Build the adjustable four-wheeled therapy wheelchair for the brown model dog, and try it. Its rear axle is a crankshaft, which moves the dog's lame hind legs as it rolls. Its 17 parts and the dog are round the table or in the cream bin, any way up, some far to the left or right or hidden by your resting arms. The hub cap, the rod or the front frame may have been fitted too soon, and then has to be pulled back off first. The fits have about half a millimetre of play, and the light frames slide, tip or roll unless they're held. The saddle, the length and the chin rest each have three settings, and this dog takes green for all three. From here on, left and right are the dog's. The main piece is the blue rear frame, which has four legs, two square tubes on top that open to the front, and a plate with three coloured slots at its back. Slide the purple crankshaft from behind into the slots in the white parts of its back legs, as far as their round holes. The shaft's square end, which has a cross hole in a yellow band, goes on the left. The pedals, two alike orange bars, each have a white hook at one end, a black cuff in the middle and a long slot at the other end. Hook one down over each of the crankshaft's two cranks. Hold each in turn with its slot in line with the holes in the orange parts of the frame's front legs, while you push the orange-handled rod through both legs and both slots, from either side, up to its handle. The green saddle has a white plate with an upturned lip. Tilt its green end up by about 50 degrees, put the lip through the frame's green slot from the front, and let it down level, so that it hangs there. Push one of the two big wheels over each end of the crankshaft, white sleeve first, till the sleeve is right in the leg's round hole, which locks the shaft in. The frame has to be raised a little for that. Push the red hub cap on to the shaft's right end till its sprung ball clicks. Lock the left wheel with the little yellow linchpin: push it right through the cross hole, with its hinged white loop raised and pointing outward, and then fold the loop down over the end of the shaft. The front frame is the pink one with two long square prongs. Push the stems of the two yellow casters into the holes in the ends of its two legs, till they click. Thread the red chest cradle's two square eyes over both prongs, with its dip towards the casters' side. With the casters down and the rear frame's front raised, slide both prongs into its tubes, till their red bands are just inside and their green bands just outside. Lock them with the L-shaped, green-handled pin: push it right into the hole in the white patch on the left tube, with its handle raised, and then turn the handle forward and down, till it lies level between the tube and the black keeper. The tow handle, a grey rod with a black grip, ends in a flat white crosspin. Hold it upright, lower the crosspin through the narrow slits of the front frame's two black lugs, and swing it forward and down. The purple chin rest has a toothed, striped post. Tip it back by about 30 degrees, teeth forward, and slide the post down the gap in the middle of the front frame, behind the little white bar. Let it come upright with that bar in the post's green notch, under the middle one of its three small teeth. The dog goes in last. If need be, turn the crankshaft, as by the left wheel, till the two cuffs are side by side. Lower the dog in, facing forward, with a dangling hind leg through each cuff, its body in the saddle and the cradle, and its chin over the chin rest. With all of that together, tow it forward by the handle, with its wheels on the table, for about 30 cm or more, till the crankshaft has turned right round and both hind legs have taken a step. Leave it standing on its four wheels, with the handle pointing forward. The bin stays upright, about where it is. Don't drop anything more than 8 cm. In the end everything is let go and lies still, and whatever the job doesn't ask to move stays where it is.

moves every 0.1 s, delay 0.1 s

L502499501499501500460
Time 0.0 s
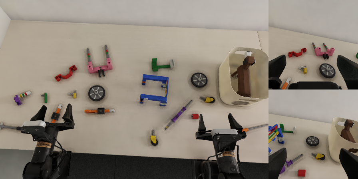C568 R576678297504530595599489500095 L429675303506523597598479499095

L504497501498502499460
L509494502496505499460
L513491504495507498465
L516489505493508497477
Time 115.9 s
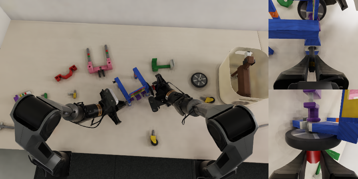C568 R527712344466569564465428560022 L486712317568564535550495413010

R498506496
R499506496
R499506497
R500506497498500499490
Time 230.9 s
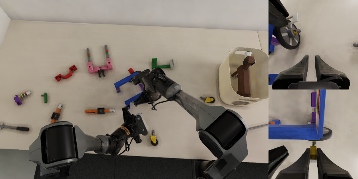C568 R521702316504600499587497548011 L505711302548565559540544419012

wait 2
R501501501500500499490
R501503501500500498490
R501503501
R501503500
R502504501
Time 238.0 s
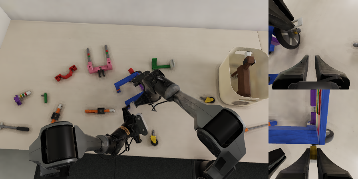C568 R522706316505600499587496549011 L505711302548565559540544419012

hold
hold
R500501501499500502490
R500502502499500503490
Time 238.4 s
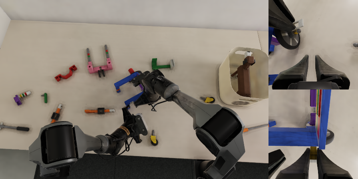C568 R521706316505600498587496549011 L505711302548565559540544419012

R500504502
R500506501
R501507500
R501508500
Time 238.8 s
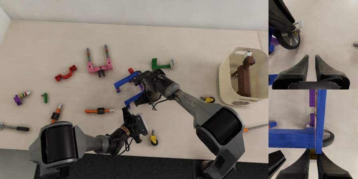C568 R521707317503600498587499549011 L505711302548565559540544419012

R501507500
R501506500
R501504499
R501503499
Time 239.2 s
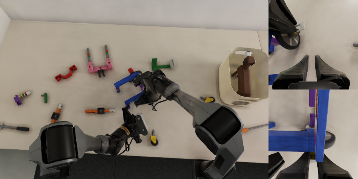C568 R521709317503600498587499549011 L505711302548565559540544419012

R501502499
R501502499
R501502499
hold
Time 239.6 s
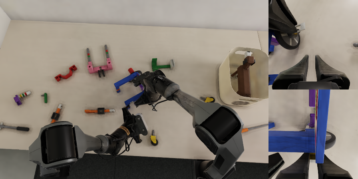C568 R521709317503600498587499549011 L505711302548565559540544419012

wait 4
R500501500500500500514
R500501500500500500509
R500500500500500500506
hold
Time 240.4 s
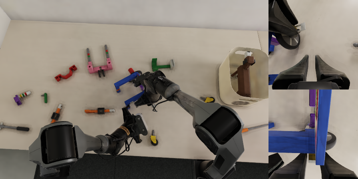C568 R521709317502600498587499549020 L505711302548565559540544419012

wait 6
L498497497
L496495495
L492487489501501500500
L489480484501502501500
L491466482504508501500
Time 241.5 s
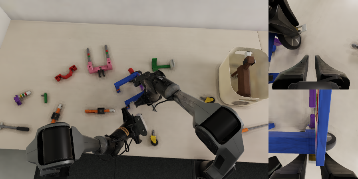C568 R521709317502600499587499549020 L504707301549564560540544420012

L496456483507513501500
L498445483511518500500
L499440482513521500500
L496439488507518495500
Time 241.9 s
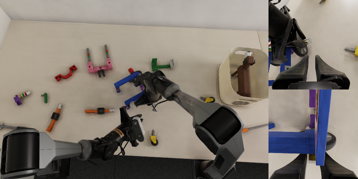C568 R521709317502600499587499549020 L504689297560555558528553420012

L493440494500515490500
L482453507489507488500
L475464515483501489500
L463482522476492493500
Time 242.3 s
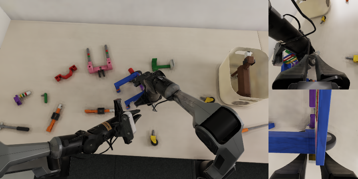C568 R521709317502600498587499549020 L499673300571551549527544414012

L455495525472486497500
L445507523472480501500
L440513520472476504500
L434515516475472507500
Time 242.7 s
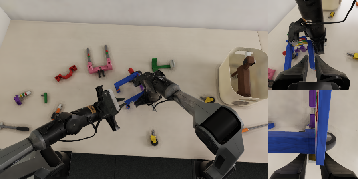C568 R521709317502600498587499549020 L483673309561564546546518413012

L432515513476470507500
L430513508478468508500
L429511505480467508500
L428508499482466508500
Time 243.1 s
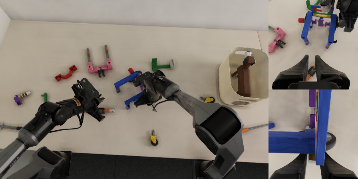C568 R521709317502600498587499549020 L461677313538581545574503433012

L427507495484465508500
L430501495488463505500
L432496496492462504500
L456485512504472497500
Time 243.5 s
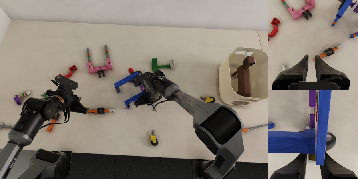C568 R521709317502600498587499549020 L438678312513589543595502469012

L478477526515483492500
L494476528518492492500
L499477526517496493500
L501485514511498496500
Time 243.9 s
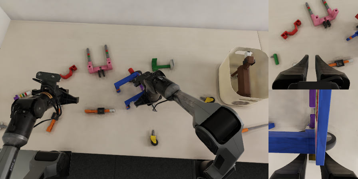C568 R521709317502600498587499549020 L433673319511582557599498485012

L501491507506499498500
L502495502
L502497500
L501498500
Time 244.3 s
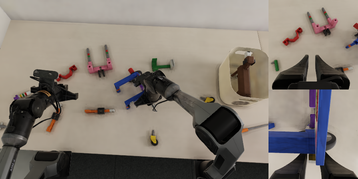C568 R521709317502600498587499549020 L433672321511579560599497486012

L501498500
L501498500
hold
hold
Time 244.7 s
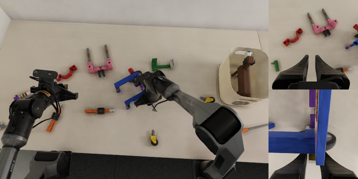C568 R521709317502600498587499549020 L433671321511578561599497486012

R500495500
R500490500
R500487499501499500500
R500485499503499501500
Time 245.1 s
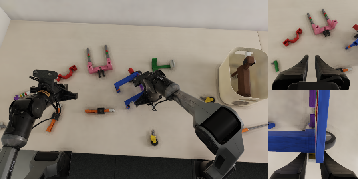C568 R521708317503600498587499549020 L433671321511578561599497486012

R501490498510499504500
R501496496516499507500
R502503495520499508500
R499504497522499509500
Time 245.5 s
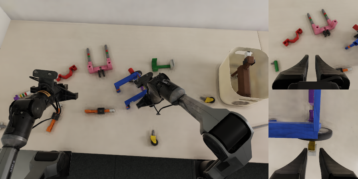C568 R523706315498600509587497549020 L433671321511578561599497486012

R498502500516499507500
R497501500516499507500
R498501499517499508500
R498501498515499507500
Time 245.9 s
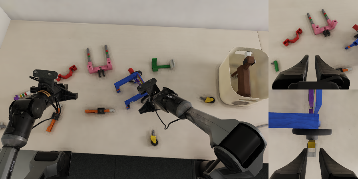C568 R524708315493596527587493548020 L433671321511578561599497486012

R497501499514499507500
R496500499513498507500
R496500498509498506500
R495499498505498504500
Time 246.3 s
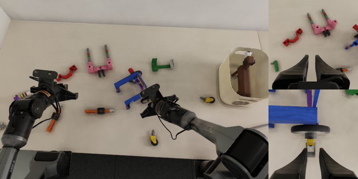C568 R524709315488591539588491547020 L433671321511578561599497486012

R495498498502498502500
R496498498501498502500
R497498498
R497498498
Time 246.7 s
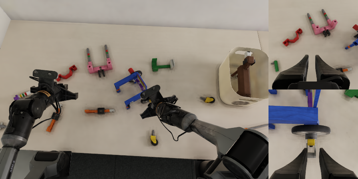C568 R523709315487591540588491547020 L433671321511578561599497486012

R497499498
R498500499
hold
hold
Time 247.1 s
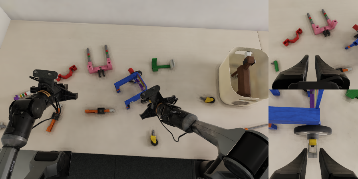C568 R523709315485590541587492548020 L433671321511578561599497486012

hold
R500502501500500500493
R499504502500500500493
R500506501
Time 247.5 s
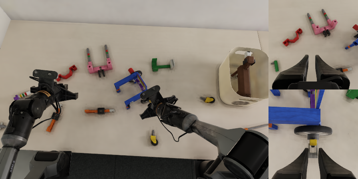C568 R522709315485590541587492549014 L433671321511578561599497486012

R502509499
R503512498
R504513498
R503511498
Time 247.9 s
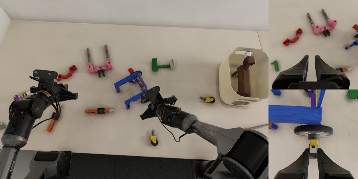C568 R523711315484590541587493549014 L433671321511578561599497486012

R503511499
R503511499
R503510499
R502511500
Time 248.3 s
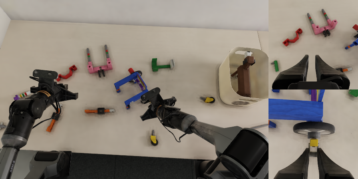C568 R523712314484590542587493549014 L433671321511578561599497486012

R502512501
R502511501
R501511501
R501511503
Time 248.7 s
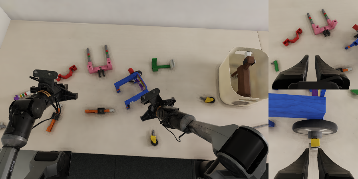C568 R523715315484590541587493550014 L433671321511578561599497486012

R502510503
R502509504
R501509505
R501508505
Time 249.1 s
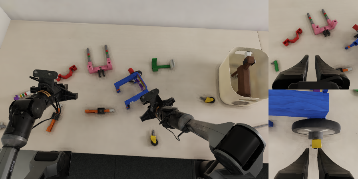C568 R523717315484590541586493550014 L433671321511578561599497486012

R500507506
R500505507
R499504507
R499502506
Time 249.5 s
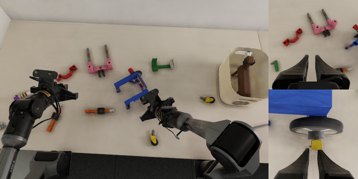C568 R523718315485590540586492550014 L433671321511578561599497486012

R500501506
R500501505
R500501505
R500501505
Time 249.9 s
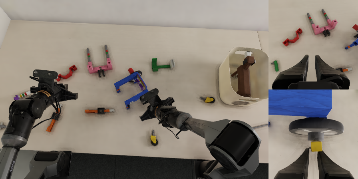C568 R522719316485590540586492550014 L433671321511578561599497486012

R500501504
R500500502
hold
hold
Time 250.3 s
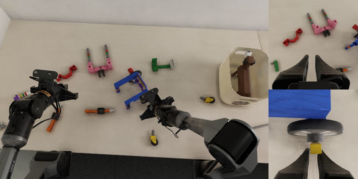C568 R522719317485590540587493549014 L433671321511578561599497486012

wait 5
R502499499 L492498500500497500500
R502498497 L484496500500494500500
R505495491 L467493497500486500500
R507491486 L454489495499480500500
R507478485503499500500 L445486490499476500500
R507469486505498500500 L441483486500474500500
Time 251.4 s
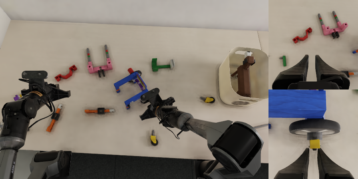C568 R522715315483589542588494548014 L421669320500578562600496505012

R502456493508497499530 L440483480500473501500
R497448499510495498530 L442483476499473501500
R485456506506491494518 L444483470499473501500
R474466511503487491500 L447484466499472500500
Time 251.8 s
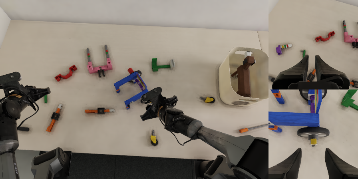C568 R521700316482585550586489550043 L403664314481578559594496535012

R466479509498482489500 L455485466499475500500
R462489506495479487500 L462486467499477500500
R458496500492476488500 L472489474499483500500
R454498496491474489500 L480491479499487501500
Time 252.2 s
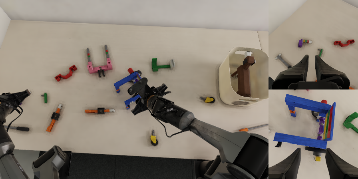C568 R509693321482588544573482566043 L390660304467579552581496558012

R450500491490471492500 L489494487499493501500
R447501488490468494500 L494495493499496501500
R444501484490465497500 L496496496
R442501481490463499500 L497496497
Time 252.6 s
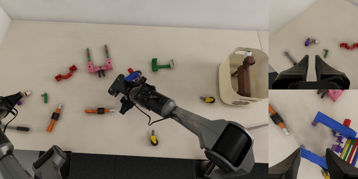C568 R492692320476593527547487587043 L388660302464579550578496563012

R440502477491461502500 L498496498
R439503473492459505500 L498496498
R451523477493467503500 L498497498
R464542482494476501500 L499499499
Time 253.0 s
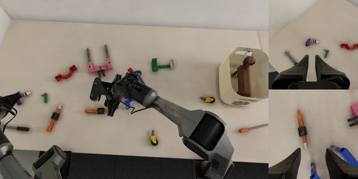C568 R472694316464593506508497600043 L388659302463579549577497563012

R481551488495487498500
R491550492497493497500
R492534496499497499500
R492524498
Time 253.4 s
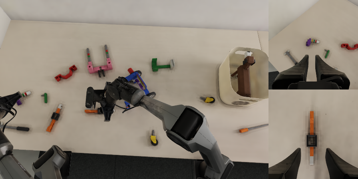C568 R468709313467594497498502600043 L388659302463579549577497563012

R495514497
R496507497
R497503497
R498502497
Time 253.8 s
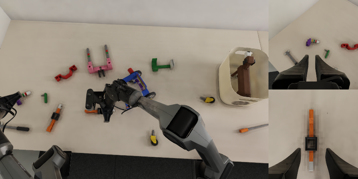C568 R467712313467594497499503600043 L388659302463579549577497563012

R498502497
R498502496
R499502497
R500502497
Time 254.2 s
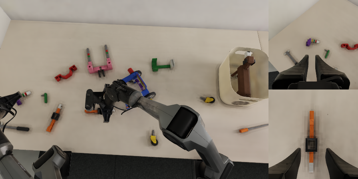C568 R466712313466594497498502600043 L388659302463579549577497563012

hold
hold
hold
hold
